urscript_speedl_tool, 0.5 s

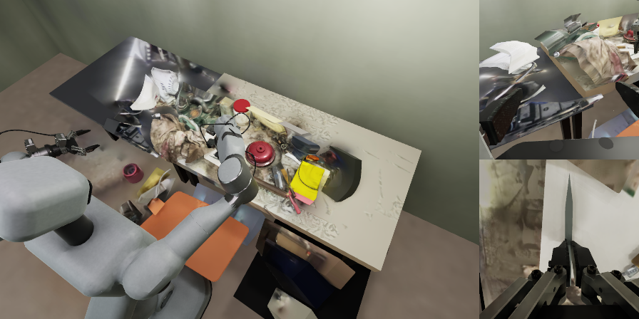R -101 1083 635, -10 99 5, 44 0 90, 7. L -677 909 653, 75 27 61, 62 4 -78, 100. Camera 1099, 0 86 51, 100 0 0

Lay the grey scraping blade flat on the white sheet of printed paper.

speedl(in_tool([-0.001, 0.000, -0.001, 0.00, 0.00, 0.00]), a=5) # right
rq_move(179) # right
speedl(in_tool([0.000, 0.000, 0.000, 0.00, 0.00, 0.00]), a=5) # left
rq_move(0) # left
